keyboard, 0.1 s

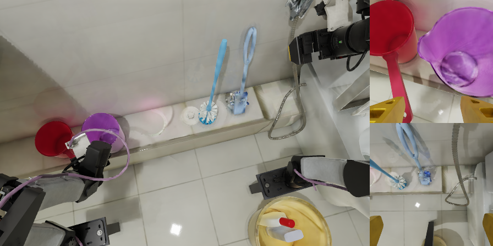R 312 525 363, -13 89 44, 97 2 24, 94. L -328 863 176, -38 74 56, 86 7 50, 51. Camera 1078, 0 95 31, 100 0 0

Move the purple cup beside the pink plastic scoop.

L> d11 w9 k1 e4
